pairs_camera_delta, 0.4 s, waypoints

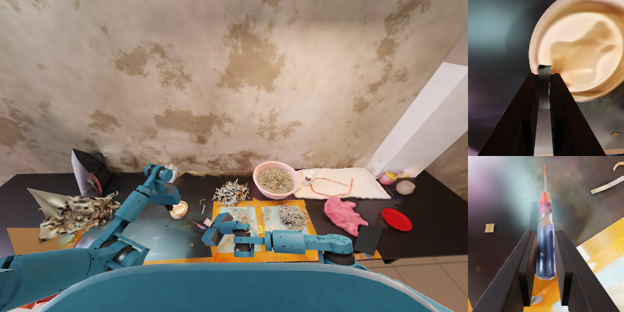R -135 365 794, -56 37 74, 50 -57 66, 14. L -348 284 868, 1 75 66, 100 4 -5, 8. Base. Camera 857, 0 -76 -65

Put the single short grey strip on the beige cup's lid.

R: position x=-13 y=+1 z=-1 rotation rx=-0.1 ry=-1.2 rz=-0.6 grip=-14 | L: position x=+10 y=-4 z=+4 rotation rx=+0.3 ry=+1.8 rz=+1.0 grip=-3 | base forward=+0 left=+0 turn_left=+0.0
